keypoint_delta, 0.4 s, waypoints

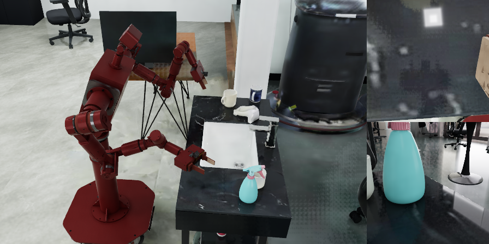R 110 1086 1221, 78 0 -63, -63 0 -78, 74. L 133 1050 1950, 44 89 -7, -18 1 -98, 57. Base. Camera 1193, 0 56 83, 100 0 0

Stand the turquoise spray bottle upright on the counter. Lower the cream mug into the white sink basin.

R500500500503500504497500497 L500500500501500505499500496 B520499499
